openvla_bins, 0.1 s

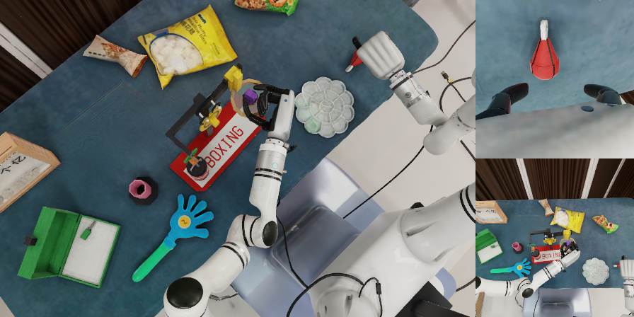R 356 -298 1055, 1 -40 92, -74 -62 -26, 69, tips -1 87 132, -12 147 148, -18 69 92, -34 75 80, -51 77 69. L 29 -145 876, -69 -51 52, 66 -74 14, 31, tips -1 96 120, 17 125 146, 20 69 88, 37 74 78, 53 77 69. Camera 1052, 1 -19 -98

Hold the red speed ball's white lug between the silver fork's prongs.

128 130 136 128 129 128 181 128 128 128 128 128 128 128 128 128 128 128 128 128 128 128 128 128 128 127 129 128 100 128 128 128 128 129 128 128 128 128 128 128 128 128 128 128
